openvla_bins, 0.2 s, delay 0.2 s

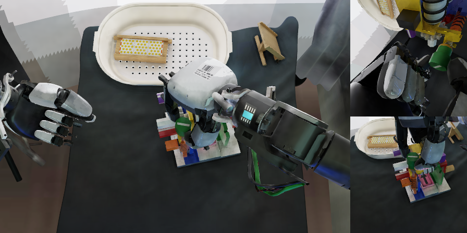R 14 17 704, -41 57 71, 58 77 -28, 26, tips 15 100 80, 16 47 85, 20 76 14, 36 76 4, 53 77 -6. L -153 -3 709, 93 -34 12, 4 44 90, 19, tips 43 -93 60, 38 -47 63, 22 -65 6, 36 -66 -10, 51 -64 -22. Camera 843, -2 -37 -93

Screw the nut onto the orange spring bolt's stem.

128 129 128 127 131 136 0 128 128 128 128 128 128 128 128 128 128 128 128 128 128 128 128 128 128 128 128 128 49 128 128 128 128 128 128 128 128 128 128 128 128 128 128 128
